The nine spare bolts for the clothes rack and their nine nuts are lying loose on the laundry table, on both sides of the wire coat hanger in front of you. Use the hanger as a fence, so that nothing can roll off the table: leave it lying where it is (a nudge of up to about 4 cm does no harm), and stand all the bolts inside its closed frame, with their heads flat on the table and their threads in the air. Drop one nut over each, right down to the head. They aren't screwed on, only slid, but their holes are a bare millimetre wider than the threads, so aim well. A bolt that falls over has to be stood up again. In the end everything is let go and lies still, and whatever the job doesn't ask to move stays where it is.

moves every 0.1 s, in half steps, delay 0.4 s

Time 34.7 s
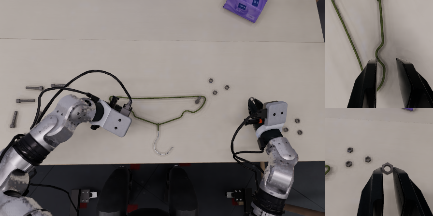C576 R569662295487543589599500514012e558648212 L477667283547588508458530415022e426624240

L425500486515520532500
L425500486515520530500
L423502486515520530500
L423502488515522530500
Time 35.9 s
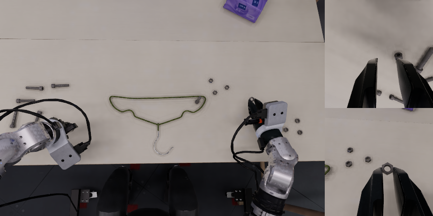C576 R569662295487543589599500514012e558648212 L439669273501598521415512448022e417603227

L465502499506504513500
L465502499506504511500
L463504496504504514500
L465502498504502514500
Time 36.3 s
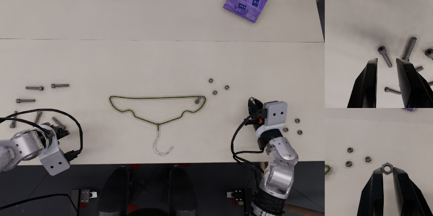C576 R569662295487543589599500514012e558648212 L433669271494596526411506456022e417599225

L471502499504502512500
L469504499504502510500
L469506497504502510500
L471506499504500510500
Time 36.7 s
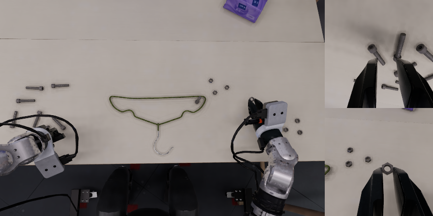C576 R569662295487543589599500514012e558648212 L430670270490595529409503460022e417597224

L474502500504498510500
L480498501503498506500
L484498499
L484498499
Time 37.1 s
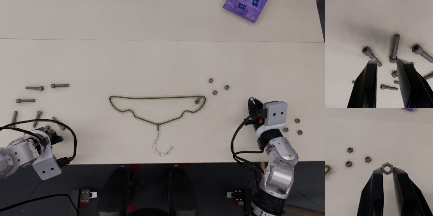C576 R569662295487543589599500514012e558648212 L428671270488594531407501463022e417597224

L484500501501496506500
L484498501501496506500
L484498501501496506500
L484498501
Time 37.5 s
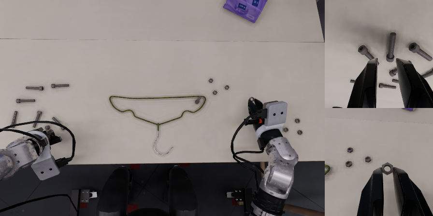C576 R569662295487543589599500514012e558648212 L427672270487594532407500463022e417596224

L482498501
L484498501
L484498501
L484498501
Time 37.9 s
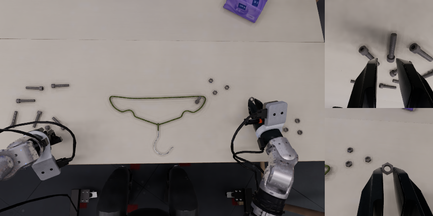C576 R569662295487543589599500514012e558648212 L427672270487594532407500463022e417597224

L484498501
L484498501
L486498500
L490498504
L494498503
L496498503
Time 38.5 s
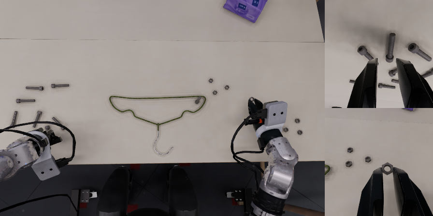C576 R569662295487543589599500514012e558648212 L427672270486594532407499462022e417597224

L496498503
L496498503
hold
hold
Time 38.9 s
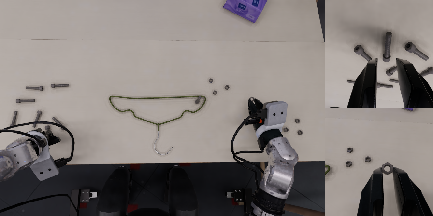C576 R569662295487543589599500514012e558648212 L426672270485594532408498462022e417596224

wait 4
R484498499500494502490
R469498495502490502490
R442498493504480501490
R424500492505474503490
R416496491507470503490
R413496490507470503490
R415496489507470503490
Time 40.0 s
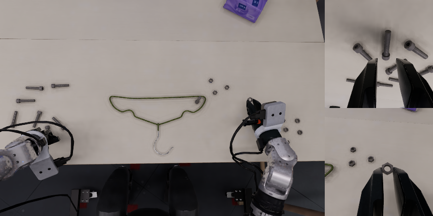C576 R567662295484542589598500517012e558648211 L425671270485593532408498462022e417596224

R422496492505472503490
R440496493505478503490
R450498494503482504490
R456496493503486504490
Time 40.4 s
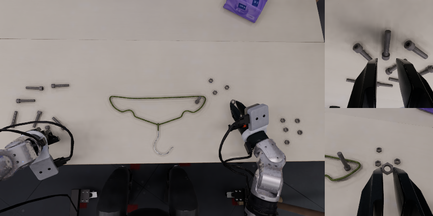C576 R554662293470540587595501533012e556650209 L425671270485593532408498462022e417596224

R459498495503486504490
R469498495502490502490
R475500496502492502490
R477500498500492502490
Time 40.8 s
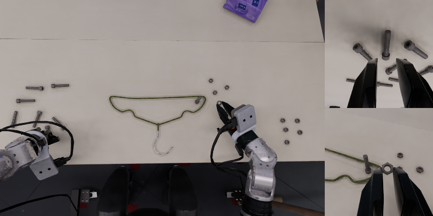C576 R545661292459538583590500544012e555650209 L425671270485593532408498462022e417596224

R482500499500494502490
R486504502
R487506508
R488508512
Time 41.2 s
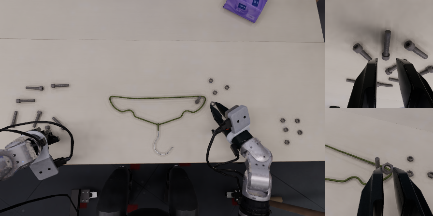C576 R540661291455537581588500548012e555650209 L425671270485593532408498462022e417596224

R489506510
R493504507
R494502503
R494498503
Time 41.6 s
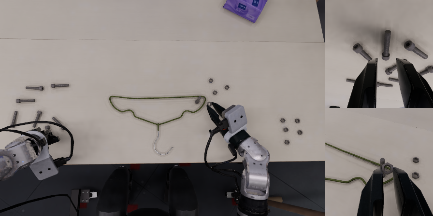C576 R538662292453537580586501550012e555651209 L425671270485593532408498462022e417596224

R496498503
R496498503
R496498503
R496498503
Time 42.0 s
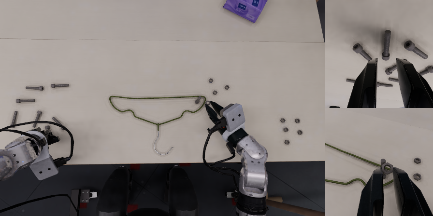C576 R538663292453537580586502550012e554651210 L425671270485593532408498462022e417596224

R496498503
R496498501
R496500501
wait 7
R493504505
R487506510
R486508512
R493506507
R495506507
R493506509
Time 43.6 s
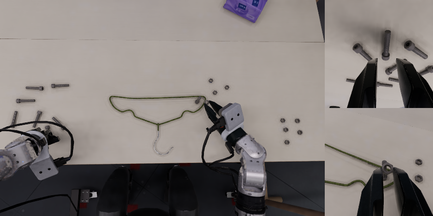C576 R536663293452536580586502551012e554651211 L425671270485593532408498462022e417596224

R494506511
R495508509
R495508507
R497504505
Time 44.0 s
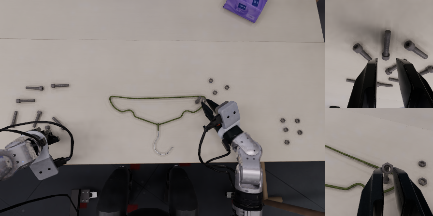C576 R535664295452536580586502551012e553651212 L425671270485593532408498462022e417596224

hold
hold
hold
R497502505
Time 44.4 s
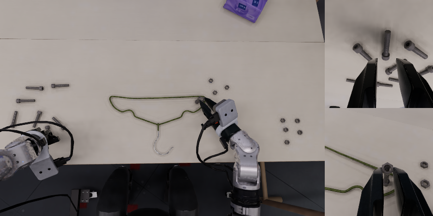C576 R534665296452537580586502551012e552651213 L425671270485593532408498462022e417596224

R495506509
R495508509
R495506507
R496506503498500498490
R498506500493500495490
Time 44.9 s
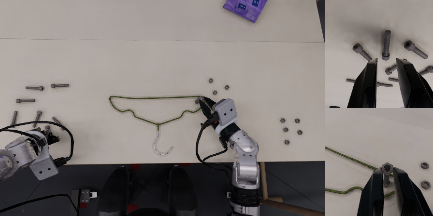C576 R534666297452536580586501551012e552651213 L425671270485593532408498462022e417596224

R500506498487500492490
R502504498482500489490
R502504498478500487490
R501506496473500486490
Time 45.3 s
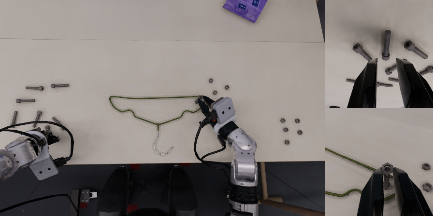C576 R533667298453537580586501551012e551651215 L425671270485593532408498462022e417596224

R501508496471500484490
R501510496469502483490
R503510495478502487490
R503508493487502494490
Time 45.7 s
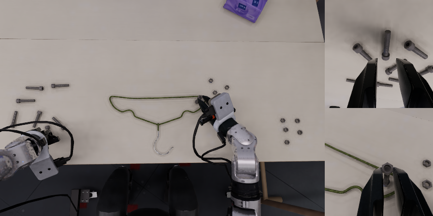C576 R533667298455548575586501551012e553649218 L425671270485593532408498462022e417596224

R505506495
hold
hold
hold
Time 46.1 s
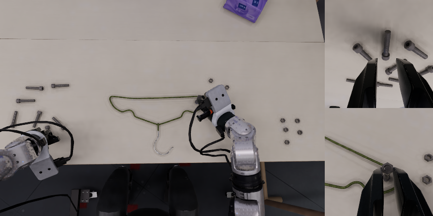C576 R533668298460562568586501551012e554646224 L425671270485593532408498462022e417596224

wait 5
R500498500502500500514 L501514492
R500498500502500500514 L502526486500502500500
R500498500502500500511 L502536489
L505538493
R502478500 L502532498
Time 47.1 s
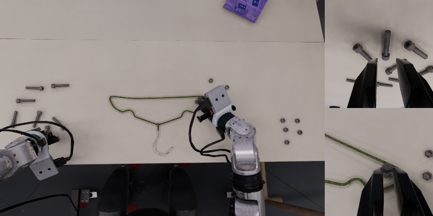C576 R533668297460563567586501550013e554646224 L425672270485593532408498461022e417597224

R502454500 L496526499
R508456497498502500500 L496516499
R511474494496504503500 L498508498
R524494488494510503500 L500504498
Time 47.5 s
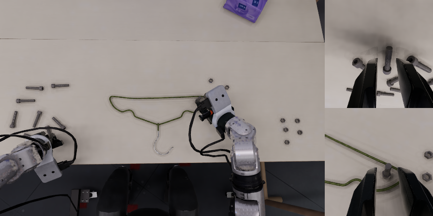C576 R533668298460562567586501550024e554646224 L426677268486594532407499462022e417600224

R539500488494514501500 L502504498
R554506483492518501500 L502504498498500498478
R564510480490520502500 L502504498498500498478
R567510477490522502500 L506480497498500498490
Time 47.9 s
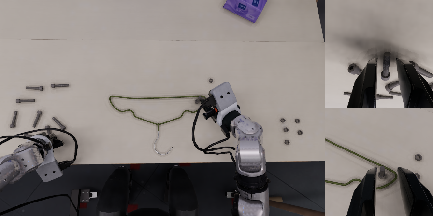C576 R535662297463563568587500548024e556644225 L425679268485593533407498462022e416603224

R567508477492522501500 L506456497500502498494
R567510477492522501500 L510460498500502498494
R567510477492522501500 L514482502501502496494
R569510477490522502500 L514500500
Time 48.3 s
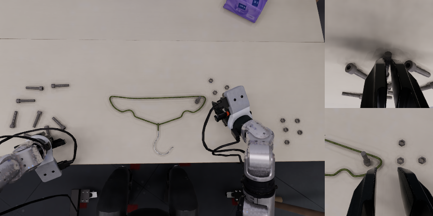C576 R545663294471566569592501539024e558644223 L424679268484593532408497462007e416602224

R571512476490524502500 L508500501
R571512476490524502500 L506500501
R571514476490524502500 L504500501
R573512476490524500500 L504500501
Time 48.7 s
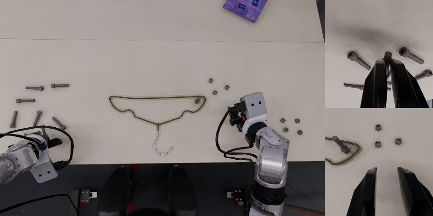C576 R557664291480569570596501526024e561643220 L424674268483593532407496463007e417597224

R573514474488524502500
R573514474490524502500
R575516474490524502500
R575514474490524500500
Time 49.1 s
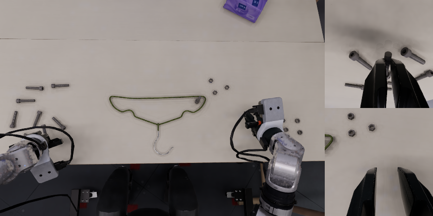C576 R569665287490572568599502513024e564642218 L425674268484593532407497463007e417597224

R575512474490524500500
R552508482494518499500
R546504486496514499500
R545504489496514499500
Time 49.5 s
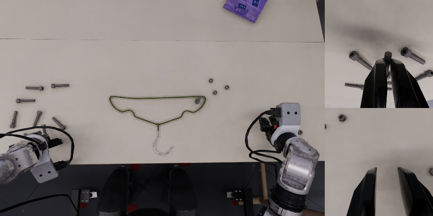C576 R581667283498576565600503500024e566640216 L425674268484593532407497463007e417597224

R546506486494514499500
R535504488496512499500
R531502489498510498500
R527502492498508498500
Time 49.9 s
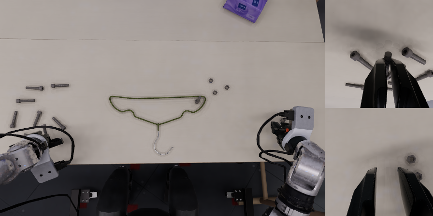C576 R590669280505579562599502490024e568638216 L425674268484593532407497463007e417597224

R527502492498508498500
R525502492498508498500
R523500492498508498500
R523500494498506498500
